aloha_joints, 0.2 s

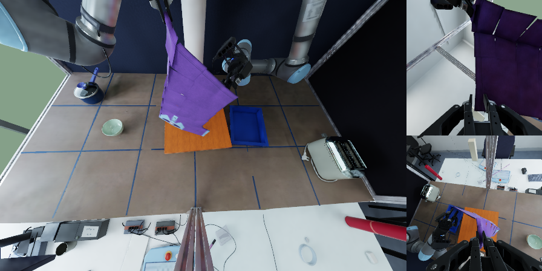R joints 68 -5 103 -145 133 32, 506 -61 691, 18 22 -96, 24 -96 -18, 12. L joints -28 -118 -115 -156 -42 30, 542 129 520, 93 -37 8, -16 -58 -79, 32. Camera 861 -1 815, -41 7 -91, 5 100 5
[-0.489, -2.063, -1.999, -2.716, -0.733, 0.519, 0.37, 1.191, -0.087, 1.795, -2.533, 2.329, 0.559, 0.13]

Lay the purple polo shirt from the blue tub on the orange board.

[-0.507, -2.077, -1.983, -2.711, -0.749, 0.508, 0.37, 1.191, -0.087, 1.795, -2.533, 2.329, 0.559, 0.00]
